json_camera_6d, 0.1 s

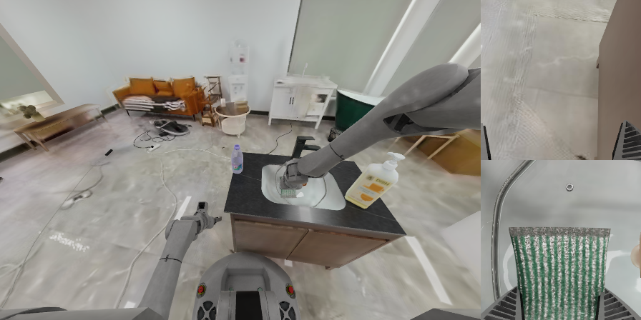R 283 162 821, 21 36 91, 98 -4 -21, 70. L -182 356 841, 4 31 95, 100 -2 -3, 119. Base. Camera 640, 0 -75 -66
{"right": {"position": [0.283, 0.162, 0.821], "rotation": [0.035, -0.932, 0.360, 0.976, -0.045, -0.212], "gripper": 0.070}, "left": {"position": [-0.182, 0.356, 0.841], "rotation": [-0.004, -0.952, 0.307, 0.999, -0.015, -0.033], "gripper": 0.119}, "base": [0.000, 0.000, 0.000]}

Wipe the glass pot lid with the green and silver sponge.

{"right": {"position": [0.287, 0.141, 0.827], "rotation": [0.041, -0.928, 0.370, 0.978, -0.039, -0.207], "gripper": 0.066}, "left": {"position": [-0.182, 0.356, 0.841], "rotation": [-0.004, -0.952, 0.306, 0.999, -0.015, -0.033], "gripper": 0.119}, "base": [0.000, 0.000, 0.000]}
